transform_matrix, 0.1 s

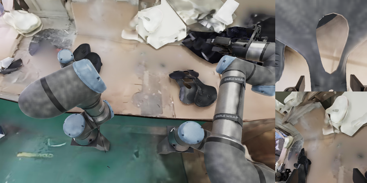R 375 -355 444, 59 67 -46, 21 -67 -71, 88. L 378 480 89, 20 36 -91, -96 -9 -25, 76. Camera -172 -22 959, 46 1 -89, 6 -100 2
right matrix: 0.783 0.209 0.587 0.375 -0.320 -0.674 0.666 -0.355 0.534 -0.709 -0.460 0.444; gripper: 0.088
left matrix: 0.172 -0.965 0.199 0.378 -0.929 -0.091 0.358 0.480 -0.328 -0.246 -0.912 0.089; gripper: 0.076

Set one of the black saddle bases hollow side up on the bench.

right matrix: 0.732 0.356 0.581 0.374 -0.347 -0.539 0.768 -0.356 0.586 -0.764 -0.271 0.443
left matrix: 0.172 -0.965 0.200 0.379 -0.929 -0.092 0.357 0.481 -0.326 -0.247 -0.912 0.092; gripper: 0.034
